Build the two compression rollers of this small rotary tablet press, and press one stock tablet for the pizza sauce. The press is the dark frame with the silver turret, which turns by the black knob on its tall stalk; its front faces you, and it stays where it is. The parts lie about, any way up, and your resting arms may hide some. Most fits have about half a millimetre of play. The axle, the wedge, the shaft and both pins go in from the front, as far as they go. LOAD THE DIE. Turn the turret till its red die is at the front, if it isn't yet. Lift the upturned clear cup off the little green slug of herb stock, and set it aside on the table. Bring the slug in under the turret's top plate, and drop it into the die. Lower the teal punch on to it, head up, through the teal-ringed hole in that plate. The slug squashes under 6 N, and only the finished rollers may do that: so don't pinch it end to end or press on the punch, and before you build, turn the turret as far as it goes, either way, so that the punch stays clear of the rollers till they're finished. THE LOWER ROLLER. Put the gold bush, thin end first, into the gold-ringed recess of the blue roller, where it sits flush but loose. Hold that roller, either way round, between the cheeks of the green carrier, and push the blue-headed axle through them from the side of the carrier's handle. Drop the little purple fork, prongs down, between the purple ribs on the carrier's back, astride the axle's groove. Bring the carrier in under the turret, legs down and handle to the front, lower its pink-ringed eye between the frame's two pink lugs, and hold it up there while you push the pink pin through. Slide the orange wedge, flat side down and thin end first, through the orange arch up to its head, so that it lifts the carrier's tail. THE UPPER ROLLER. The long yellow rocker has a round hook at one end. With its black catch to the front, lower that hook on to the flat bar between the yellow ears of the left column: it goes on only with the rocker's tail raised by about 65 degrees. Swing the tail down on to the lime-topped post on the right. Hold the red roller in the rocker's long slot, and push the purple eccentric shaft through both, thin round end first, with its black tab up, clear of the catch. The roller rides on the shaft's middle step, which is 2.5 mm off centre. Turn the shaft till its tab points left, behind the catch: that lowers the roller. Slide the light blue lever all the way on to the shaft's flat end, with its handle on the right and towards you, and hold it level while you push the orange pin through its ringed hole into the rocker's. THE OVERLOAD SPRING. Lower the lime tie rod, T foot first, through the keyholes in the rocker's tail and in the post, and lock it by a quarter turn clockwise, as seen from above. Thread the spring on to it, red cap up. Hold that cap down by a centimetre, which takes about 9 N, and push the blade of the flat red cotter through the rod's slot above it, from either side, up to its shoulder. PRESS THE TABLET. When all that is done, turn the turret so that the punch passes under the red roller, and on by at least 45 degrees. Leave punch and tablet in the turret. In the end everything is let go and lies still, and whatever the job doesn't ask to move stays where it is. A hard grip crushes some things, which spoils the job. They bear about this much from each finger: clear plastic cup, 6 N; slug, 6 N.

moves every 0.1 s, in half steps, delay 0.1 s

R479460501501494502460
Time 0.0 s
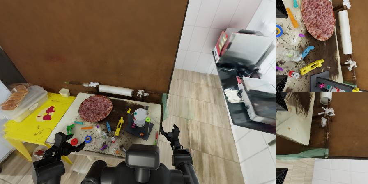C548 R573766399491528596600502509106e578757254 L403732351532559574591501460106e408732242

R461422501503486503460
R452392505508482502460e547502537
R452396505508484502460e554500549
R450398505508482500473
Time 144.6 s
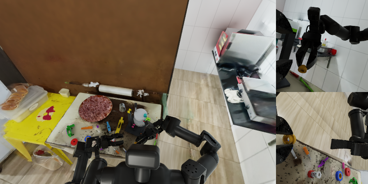C548 R504759353423555468474519595020e619714322 L480742353598507520499595469053e415750270

R489480504488510518490e503526478 L514502491521508488500
R489478502486510517490 L507500497510502494500
R487474503485512519490
R491480504488512518490
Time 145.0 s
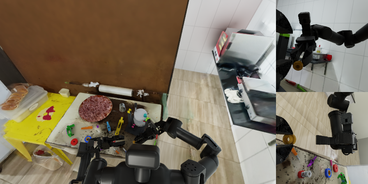C548 R501755353414541469478526594020e620719318 L482743351599499517504598480053e419753273

R491482502488510516490
R491480502488510516490
R491480504488510516490
R493484503489508512490
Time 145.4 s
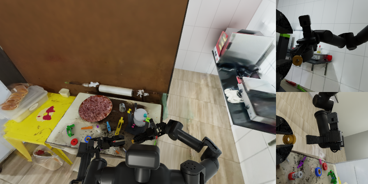C548 R498751353408528472482531593020e621721315 L482742351599499517505598481053e419753273

R493486503491506510490
R495486503493506511490
R495488503493506511490
R495488503493506511490
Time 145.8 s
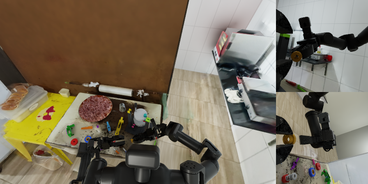C548 R497748353405520475483536592020e621724313 L482742351599499517505598481053e419753273

R495488503494506509490
R495488503494506507490
R497490503497504505490
R498490501497502505490
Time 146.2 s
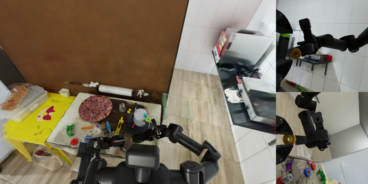C548 R496746353403513478484539591020e621725311 L482743351599499517505598481053e419753273

R498490501497504505490
R498492501497504505490
R498492501497502505490
R498492501497502505490
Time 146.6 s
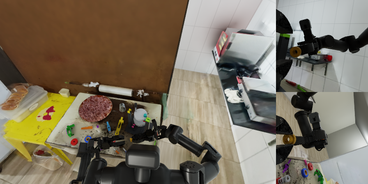C548 R495745353403510479485541590020e621726310 L482742351599499517505598481053e419753273

R497490503497504505490
R496490501497504505490
R496490501497502505490
R498490501497502505490
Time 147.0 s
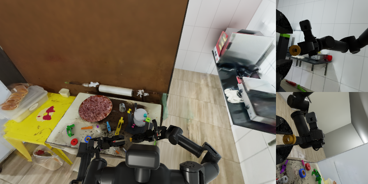C548 R495744353402507481486542589020e621727309 L482743351599499517505598481053e419753273

R498490501496504507490
R498490501497504505490
R498492501497502505490
R498492501
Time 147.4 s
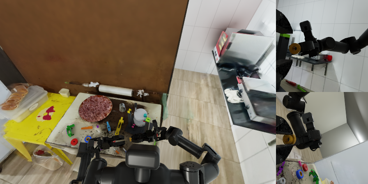C548 R494743353402503483486544589020e621728308 L482743351599499517505598481053e419753273

R498494501
R500494502
R500494502
R500494502
R500496502
hold
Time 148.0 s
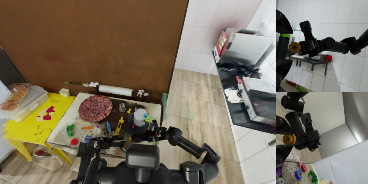C548 R494743353401501483485545588020e620728308 L482743351599499517505598481053e420753273

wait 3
L508502502500500502492
L516502504500500502492
L518500504500498500494
L516498502
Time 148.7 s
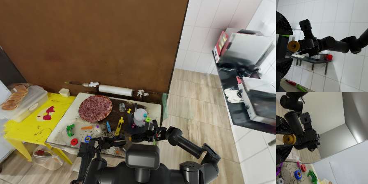C548 R494742353401501483485544588020e620728308 L484743352599499517504598480047e421754273

L514498503
L510502502
L510500502
L510498502
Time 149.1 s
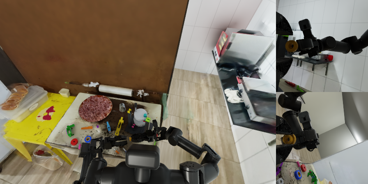C548 R494742353401501483485544588020e620728308 L487743352598499518505598481046e423755272

L509498504
L509500504
L509500504
L508500502
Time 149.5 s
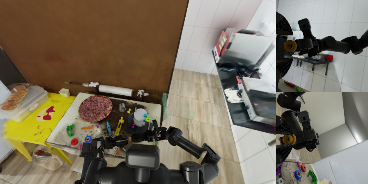C548 R494742353401501483485544588020e620728308 L488743352598499518505598481046e425755272

L507498504
L507498504
L505498503e492496498
L506500501e490496498
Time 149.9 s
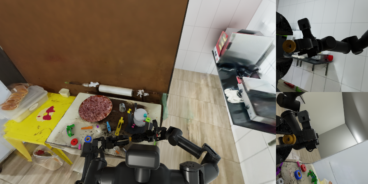C548 R494742353401501483485544588020e620728308 L490743353598499518505598481046e425756273

L506502501
L506502501
L506500501
L508498502
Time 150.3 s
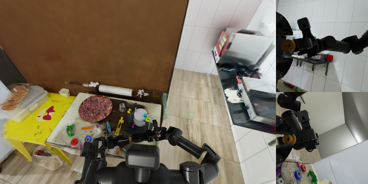C548 R494742353401501483485544588020e620728308 L491743353598499518504598481046e425756273

L508498502
L505500503
L503500503e490496498
L503498503500498502460e488494497
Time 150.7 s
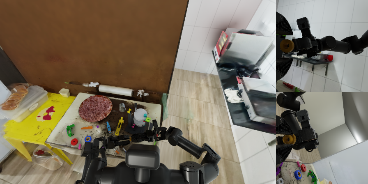C548 R494742353401501483485544588020e620728308 L492743353598499518505598481046e425756273

L500502500500498502460
L500500500500500500464
L500500502500500500473
L500502502500500500473
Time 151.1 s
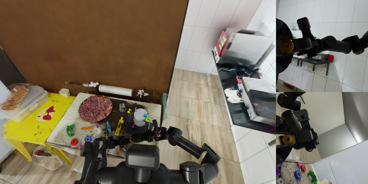C548 R494742353401501483485544588020e620728308 L492743353598499519504598481028e424755272

L500500500500500500473
L500500500
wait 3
R500500500500500500514
R500500500500500500514
R500500500500500500512
R500500500500500500505
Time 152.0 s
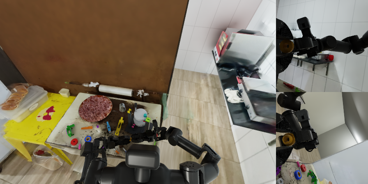C548 R494742353401501483485544588029e620728308 L492743353598499518504598481028e424755272

hold
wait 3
R510500502
R518500502
R521500505
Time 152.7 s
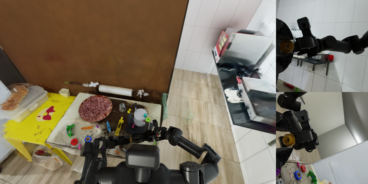C548 R495742353402501483485544588032e621728308 L492743353598499518504598481028e424755272

R518502504
R514502503
R514502503
R514502503 Le487494501
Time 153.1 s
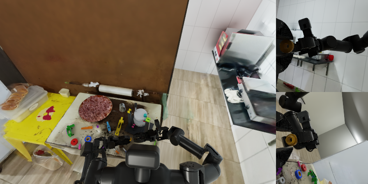C548 R498742354401501483485544588032e622726307 L492743353598499518504598481028e424755272

R514502503 Le487494501
R512502503
R512502503
R510502502
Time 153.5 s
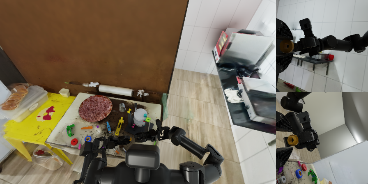C548 R500742354401501483485544588032e623726306 L492743353598500519504598481028e423755272

R510502502
R508502502
R508502502
R508500502
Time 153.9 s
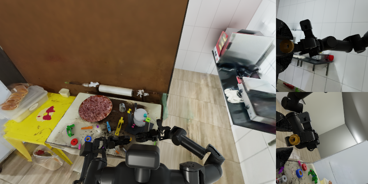C548 R502742355401501483485544588032e624725306 L492743353598499519504598481028e423755272

R507500504
R507502504
R508502502
R508502502
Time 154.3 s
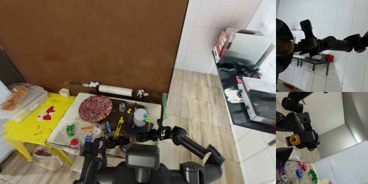C548 R503742355401501483485544588032e624725306 L492743353598499519504598481028e422755272

R506502501 Le489494502
R506502501 Le487494501
R508500502
R508500502
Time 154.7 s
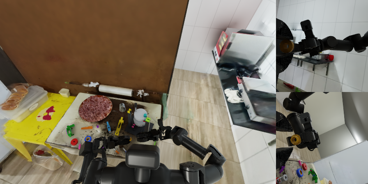C548 R504742355401501483485544588032e625724305 L492743353598500519504598481028e421754272

R506502501
R504502501
hold
hold
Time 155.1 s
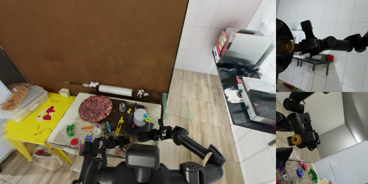C548 R505742355401501483485544588032e625724305 L492743353598499519504598481028e421754272

hold
L492512506497500505490e489494502
L471542518489496520490e469484503
L439578533479492538490e444468503
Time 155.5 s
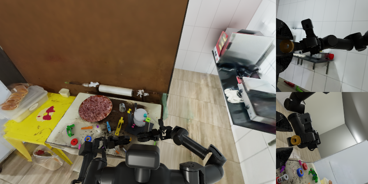C548 R505742355401501483485544588032e625724305 L491745354598503519501598479028e419752272

L402604541473488553490e422452507
L366616545469484565490e411436510
L333612546465480572490e407422513
L312592541465478572490e409410520
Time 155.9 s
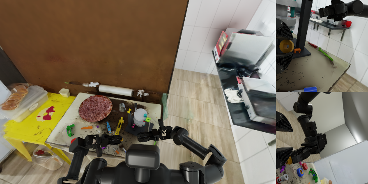C548 R505742355401501483485544588032e625724305 L469767362586546522466584458028e404742274

L305564535469478571490e420406525
L315538529473480566490e434408528
L338512524477482554490e449418527
L375496518484486542490e464434522
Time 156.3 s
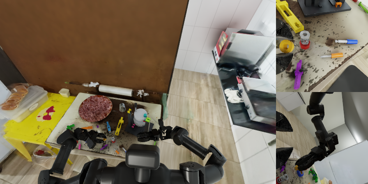C548 R505742355401501483485544588032e625724305 L431779369550584518441549436028e389725279

L426492510492492525490e480460514
L469496503498496510490e493484504
L492502500
hold
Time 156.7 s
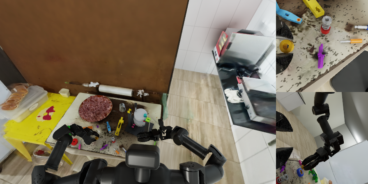C548 R505742355401501483485544588032e625724305 L418778370536592515438536430028e384717281

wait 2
L493504504497500503490e498496508
L481516510494498509490e499496520
L465528517490496518490e499494533
L448538521486494524490e499492541
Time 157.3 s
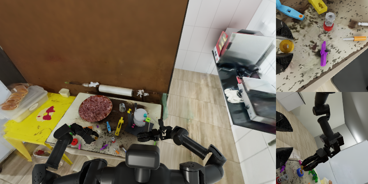C548 R505742355401501483485544588032e625724305 L415781371531594513437530428028e384716284

L433536524487492530490e499488547
L421530521486490532490e500484545
L420520516487490530490e499480541
L425510512490492526490e499482533
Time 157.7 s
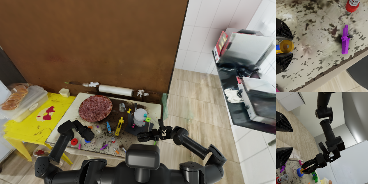C548 R505742355401501483485544588032e625724305 L401788375510599504438509422028e384714292

L451502507494494517490e499488520
L481500504499498506490e500494508
L495498503
hold
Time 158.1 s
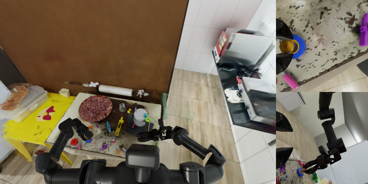C548 R505742355401501483485544588032e625724305 L393789376500600500440500420028e384711295

hold
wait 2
L500502500505500495490
L500506498512500493490
L497508493512500493490
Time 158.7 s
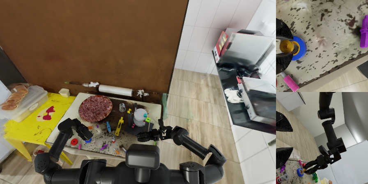C548 R505742355401501483485544588032e625724305 L393789377503600504440505420028e383710294

L498510491510500492490
L499508494505500495490
L499508494502500499490
L502506499
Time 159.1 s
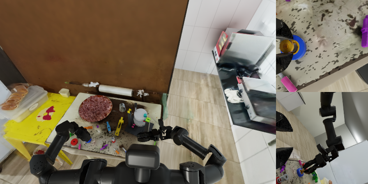C548 R505742355401501483485544588032e625724305 L392791376507599511440513421028e381706291

L500506498502500499490
L502506500
L500508498503500497490
L502506499
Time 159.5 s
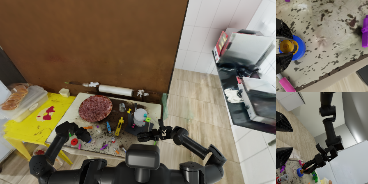C548 R505742355401501483485544588032e625724305 L393792376508599513440515421028e381706290

L499508496
L500506498
L502508500
L502504500
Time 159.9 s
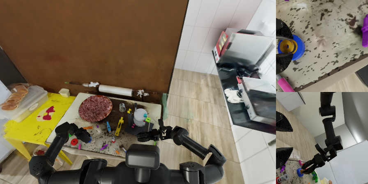C548 R505742355401501483485544588032e625724305 L393793376509599513441516421028e381706289

hold
hold
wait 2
L502504500
L502506500
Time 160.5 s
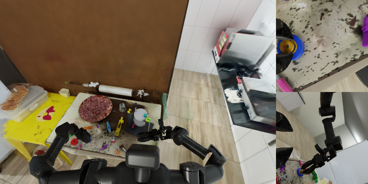C548 R505742355401501483485544588032e625724305 L393793376509599513441516421028e381707289

L502504500
L500502502
L500504502
L500504500
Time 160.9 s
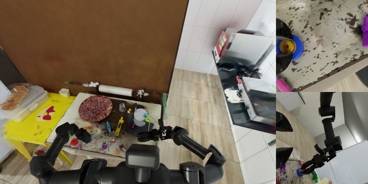C548 R505742355401501483485544588032e625724305 L393794376509599513441516421028e382707289

L500504498
L499504498
L499502498495500505490
L499502498488500509490
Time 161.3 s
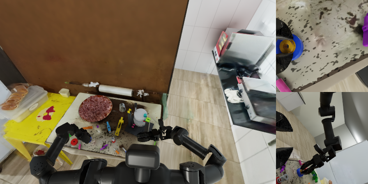C548 R505742355401501483485544588032e625724305 L393795375509599512441515421028e382708290

L501502502483500512490
L504502507480500514490
L506502512490500508490
L505500513
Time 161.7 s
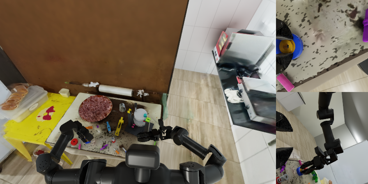C548 R505742355401501483485544588032e625724305 L392796375500600500439500420028e384713295

L499502504
hold
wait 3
L500500500500498500514
L500500500500498500512
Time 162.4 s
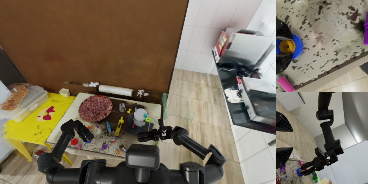C548 R505742355401501483485544588032e625724305 L393796376499600500440499420028e385714296

L502500500500500500510
hold
hold
hold
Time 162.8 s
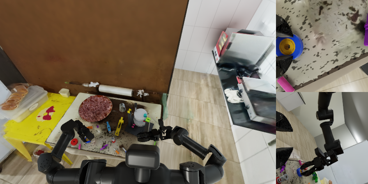C548 R505742355401501483485544588032e625724305 L393796376499600500440500420038e385714296

hold
L500488500
L500476500
L498472500
L498472500
L498472500
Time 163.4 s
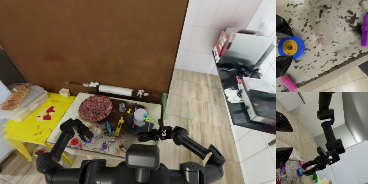C548 R505742355401501483485544588032e625724305 L393791376500600500440500420038e384712296

L498470500
L498470500
L498474500
L498488500
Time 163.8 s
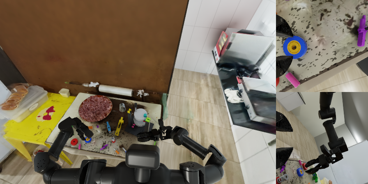C548 R505742355401501483485544588032e625724305 L393785376500600500440500420038e383709295

hold
hold
hold
hold
L498500500500500500526
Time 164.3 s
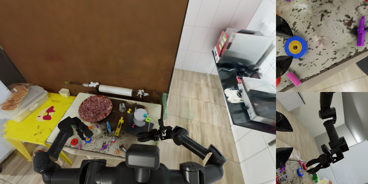C548 R505742355401501483485544588032e625724305 L393785376499600500440500420038e383709295

L498500500500500500526
L498500500500500500519
L500500500500500500506
hold
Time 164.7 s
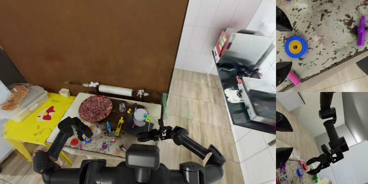C548 R505742355401501483485544588032e625724305 L393785376499600500440499420063e383708295

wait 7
L495500503502502500500e500500500
L484500515509504504500e499502496
L469500530519506508500e498502491
L457500537524510512500e499504485
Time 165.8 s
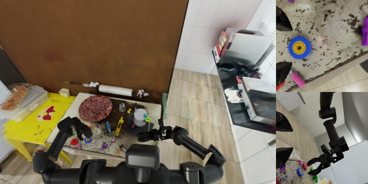C548 R505742355401501483485544588032e625724305 L391784378497600505438502421063e383708294

L443496540527514515500e498504481
L436494539529516517500e497504477
L427490530528518519500e498502473
L424490517524520520500e497502470
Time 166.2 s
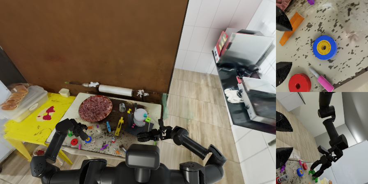C548 R505742355401501483485544588032e625724305 L379783387488595527429510431063e382709291

L419490504518520521500e496498472
L420492492512520519500e496496472
L423492480506518518500e498496475
L428494473503514515500e498496475
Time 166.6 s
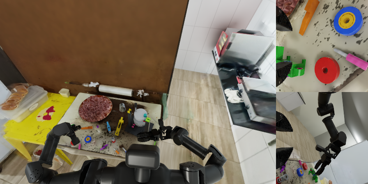C548 R505742355401501483485544588032e625724305 L363781389480589541417507444063e382709285

L439496471501510513500e497496477
L453498473500506508500e498496483
L472500481499504504500e498498489
L488500491e500500498
